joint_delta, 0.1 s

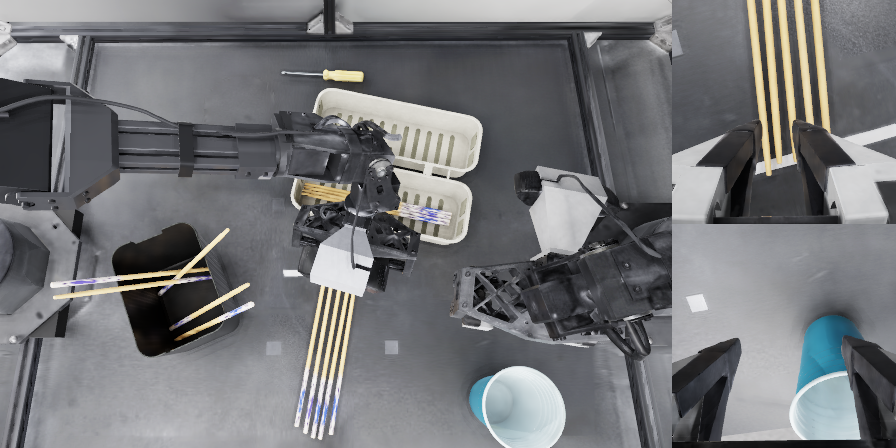R joints 15 -12 31 -1 70 116, -71 -196 163, 0 1 -100, -17 -99 -1, 55. L joints 9 38 -17 -27 80 122, -21 -21 68, -47 10 -88, 26 97 -3, 16. Camera -123 -4 691, 28 0 -96, 0 -100 0

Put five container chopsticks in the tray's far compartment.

R500500500500500500501 L476338604585494568501
